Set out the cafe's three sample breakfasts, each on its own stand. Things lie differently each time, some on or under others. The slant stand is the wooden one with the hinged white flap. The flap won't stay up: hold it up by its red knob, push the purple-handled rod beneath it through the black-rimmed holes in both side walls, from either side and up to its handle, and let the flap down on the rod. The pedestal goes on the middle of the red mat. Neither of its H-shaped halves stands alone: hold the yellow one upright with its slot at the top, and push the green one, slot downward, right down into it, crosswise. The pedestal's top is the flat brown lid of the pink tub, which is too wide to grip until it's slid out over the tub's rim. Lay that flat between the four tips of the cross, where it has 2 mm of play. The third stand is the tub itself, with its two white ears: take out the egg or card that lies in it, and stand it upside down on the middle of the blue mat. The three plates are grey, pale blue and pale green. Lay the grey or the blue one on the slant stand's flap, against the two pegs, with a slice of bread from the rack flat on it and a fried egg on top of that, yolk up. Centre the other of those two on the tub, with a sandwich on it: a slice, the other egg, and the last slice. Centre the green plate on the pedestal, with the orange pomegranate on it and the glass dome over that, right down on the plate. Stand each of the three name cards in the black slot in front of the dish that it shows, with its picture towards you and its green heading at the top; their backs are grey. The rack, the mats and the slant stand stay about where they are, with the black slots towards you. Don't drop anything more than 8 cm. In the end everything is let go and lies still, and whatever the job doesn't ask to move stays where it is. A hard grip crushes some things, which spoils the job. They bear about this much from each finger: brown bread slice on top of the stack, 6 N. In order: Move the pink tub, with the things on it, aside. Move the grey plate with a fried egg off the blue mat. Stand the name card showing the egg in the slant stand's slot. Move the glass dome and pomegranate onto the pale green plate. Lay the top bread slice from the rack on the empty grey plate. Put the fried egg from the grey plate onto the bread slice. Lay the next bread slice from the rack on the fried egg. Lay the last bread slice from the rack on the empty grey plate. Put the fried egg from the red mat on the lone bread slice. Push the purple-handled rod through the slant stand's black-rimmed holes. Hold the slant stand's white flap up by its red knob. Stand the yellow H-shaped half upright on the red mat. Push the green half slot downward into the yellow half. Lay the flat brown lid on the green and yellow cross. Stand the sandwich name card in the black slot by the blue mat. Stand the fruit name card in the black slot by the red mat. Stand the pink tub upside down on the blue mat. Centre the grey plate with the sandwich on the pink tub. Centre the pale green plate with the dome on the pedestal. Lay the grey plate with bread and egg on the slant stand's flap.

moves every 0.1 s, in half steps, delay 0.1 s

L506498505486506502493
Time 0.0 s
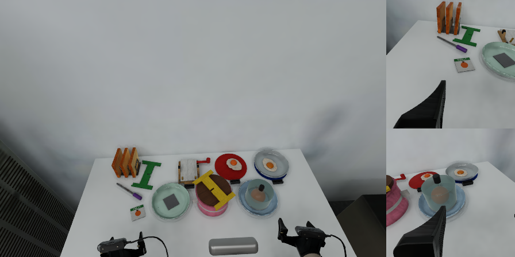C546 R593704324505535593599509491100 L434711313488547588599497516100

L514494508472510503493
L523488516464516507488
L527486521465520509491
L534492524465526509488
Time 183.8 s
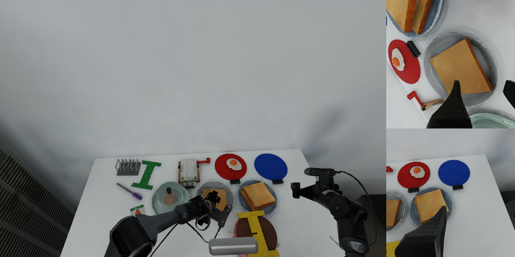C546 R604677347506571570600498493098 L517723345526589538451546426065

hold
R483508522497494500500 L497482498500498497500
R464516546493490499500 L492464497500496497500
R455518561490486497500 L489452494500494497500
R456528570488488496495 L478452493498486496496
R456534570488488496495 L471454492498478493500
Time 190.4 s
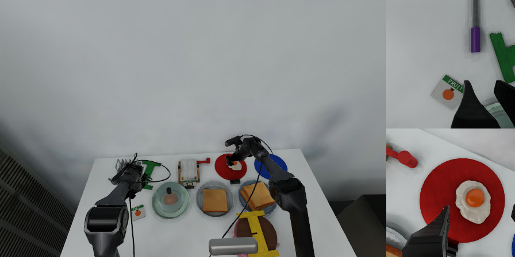C546 R553727413485594530589499546090 L428725364479597511555503583037

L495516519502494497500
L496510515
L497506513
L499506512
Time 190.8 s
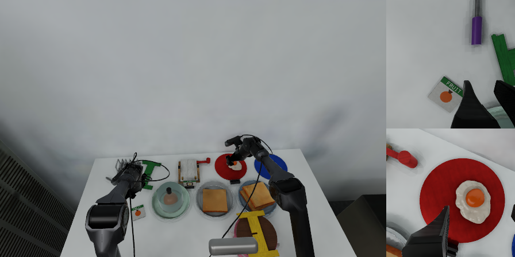C546 R553727413485594530589499546090 L428727364480597510553502585037

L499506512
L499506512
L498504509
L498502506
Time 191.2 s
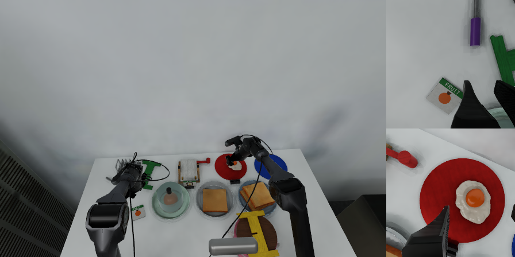C546 R553727413485594530589499546090 L428727365480597511553501585037

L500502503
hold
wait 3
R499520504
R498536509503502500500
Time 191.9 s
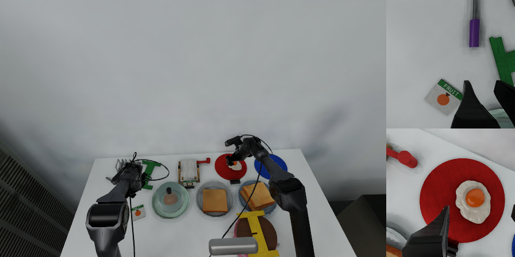C546 R553727413485594530589499546090 L427727366480597511552501585037

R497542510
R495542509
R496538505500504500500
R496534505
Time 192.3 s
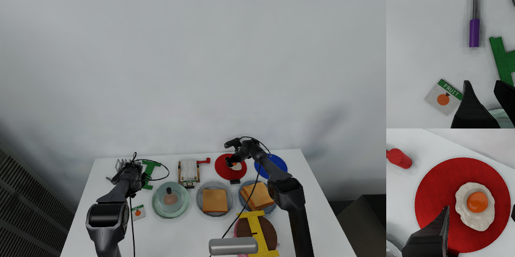C546 R552732415485594531589499545090 L427727366480597511552501585037

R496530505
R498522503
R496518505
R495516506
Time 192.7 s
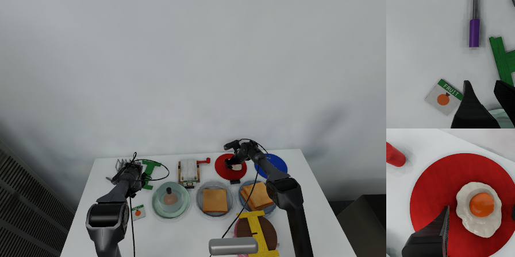C546 R552737415486594530589499545090 L427727366480597511552501585037

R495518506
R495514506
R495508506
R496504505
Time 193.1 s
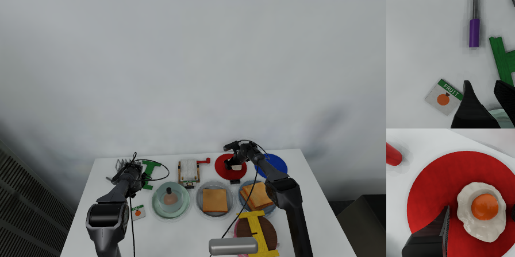C546 R552739415486594530589499545090 L427727366480597511552501585037

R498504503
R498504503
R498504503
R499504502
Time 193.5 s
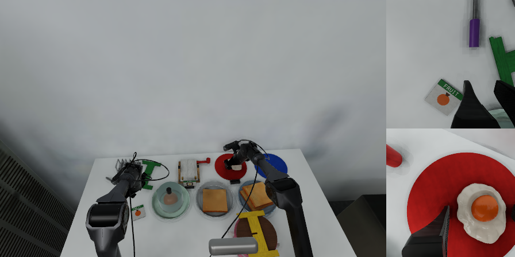C546 R552739415486594531590499545090 L427727366480597511552501585037

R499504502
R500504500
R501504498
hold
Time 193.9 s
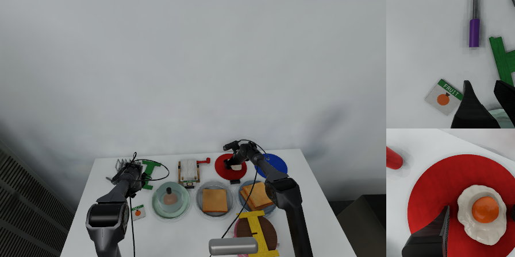C546 R551739416485594532590499544090 L427727366480597511552501585037

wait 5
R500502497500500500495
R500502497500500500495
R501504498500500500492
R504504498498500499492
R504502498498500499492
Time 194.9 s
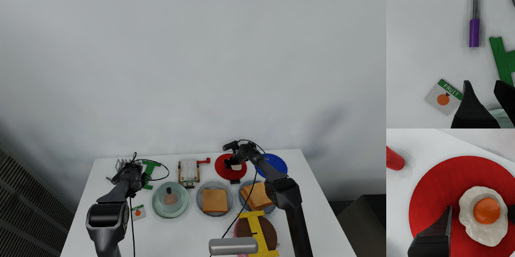C546 R551739416485593532590499544081 L427727366480597511552501585037

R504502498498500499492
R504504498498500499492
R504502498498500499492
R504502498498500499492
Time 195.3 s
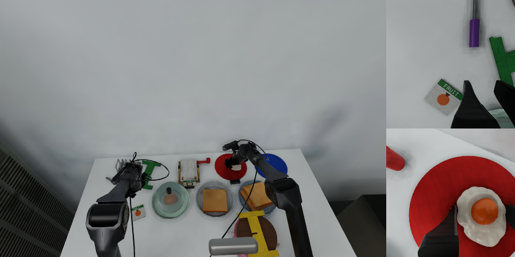C546 R551739416485593532590499544071 L427727366480597511552501585037

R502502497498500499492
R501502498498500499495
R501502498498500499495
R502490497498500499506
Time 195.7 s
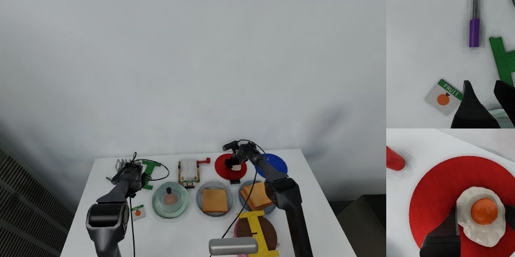C546 R551739416485593532590499544069 L427727366480597511552501585037

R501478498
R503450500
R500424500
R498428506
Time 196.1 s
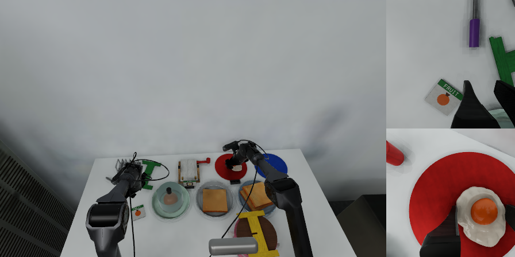C546 R552738414487595528589499545069 L427727366480597511552501585037

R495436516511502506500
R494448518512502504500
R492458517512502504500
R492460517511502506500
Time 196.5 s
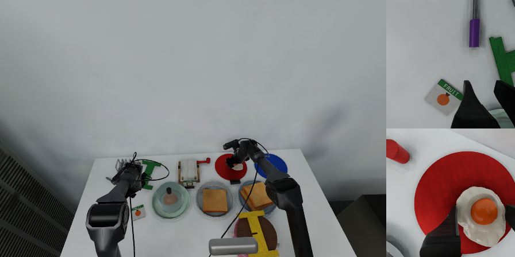C546 R552735413488596527589499545069 L427727366480597511552501585037

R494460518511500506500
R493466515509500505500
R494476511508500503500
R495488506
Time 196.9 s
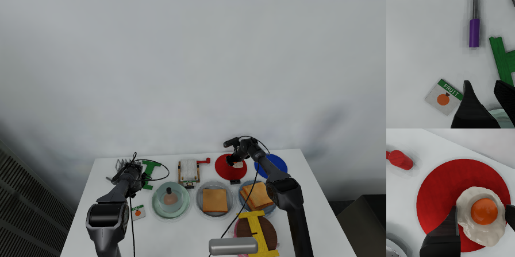C546 R552731415487594530589498545069 L427727366480597511552501585037

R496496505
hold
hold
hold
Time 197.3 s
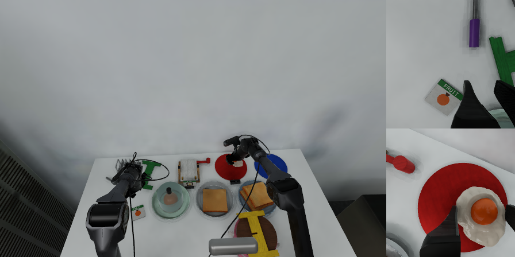C546 R551729415486594532590498544069 L427727366480597511552501585037

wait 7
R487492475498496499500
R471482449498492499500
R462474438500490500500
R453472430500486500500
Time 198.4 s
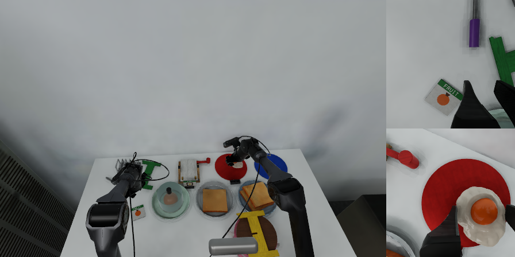C546 R550728411486594531589499546069 L427727366480597511552501585037

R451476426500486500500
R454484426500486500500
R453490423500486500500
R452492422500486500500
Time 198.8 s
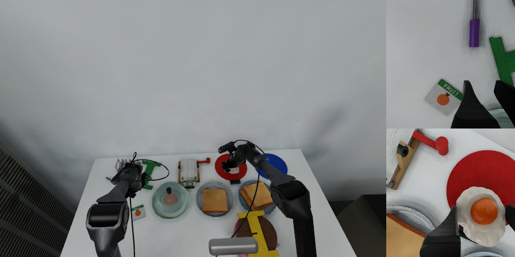C546 R543725400483594530585499552069 L427727366480597511552501585037

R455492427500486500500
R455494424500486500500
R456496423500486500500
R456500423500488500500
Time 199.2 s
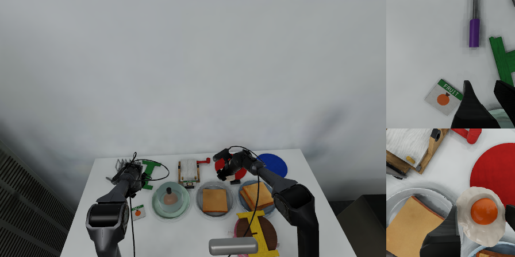C546 R535723389481594528581499559069 L427727366480597511552501585037

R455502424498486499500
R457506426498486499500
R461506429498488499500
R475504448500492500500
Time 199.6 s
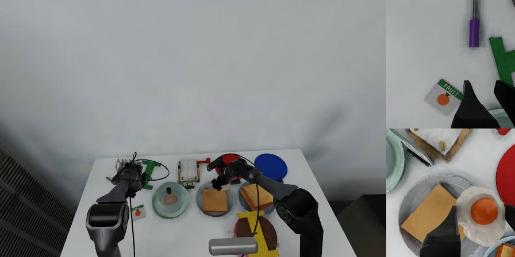C546 R528724377478594526577500564069 L427727366480597511552501585037

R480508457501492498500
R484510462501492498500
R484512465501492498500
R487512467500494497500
